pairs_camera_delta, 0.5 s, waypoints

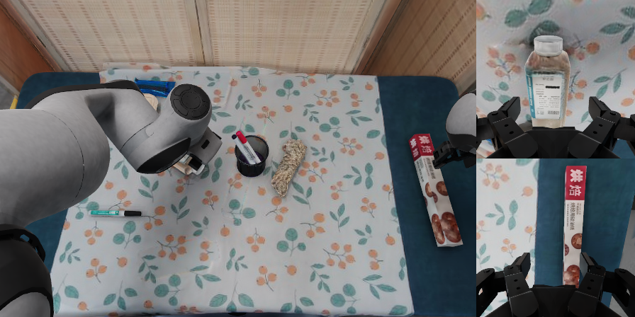R 486 9 722, 2 40 92, 100 -4 0, 62. L -162 -23 849, -25 23 94, -55 77 -33, 85. Camera 865, -2 -40 -91

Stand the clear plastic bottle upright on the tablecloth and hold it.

R: position x=-4 y=-1 z=-8 rotation rx=-0.4 ry=+0.1 rz=-0.1 grip=-1 | L: position x=+5 y=-4 z=+14 rotation rx=+0.5 ry=-0.1 rz=+1.3
